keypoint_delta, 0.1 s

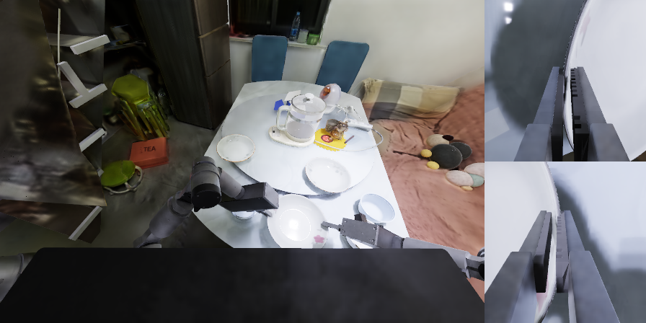R 276 538 185, -43 74 51, 83 54 -9, 4. L 88 539 219, 56 83 -1, 82 -55 -17, 4. Base. Head 0 50. Camera 622, 0 77 64, 100 0 0

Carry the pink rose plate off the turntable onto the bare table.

R502509493503502500496497501 L502509493496502501503498500 B500500500 E500500
